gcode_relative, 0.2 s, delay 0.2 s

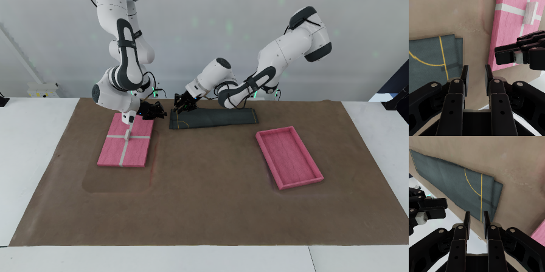R 349 -226 96, -29 65 -70, 8 -72 -69, 22. L 335 -154 116, 6 -63 -78, 7 -77 63, 23. Camera 1056 -56 894, -58 4 -81, 2 100 3

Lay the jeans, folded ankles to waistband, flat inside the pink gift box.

T1 G91 G1 X2.1 Y-20.1 Z19.0 A-1.4 B-0.8 C-0.2 S22.7
T2 G91 G1 X-1.5 Y16.5 Z14.7 A0.9 B0.0 C0.2 S28.6
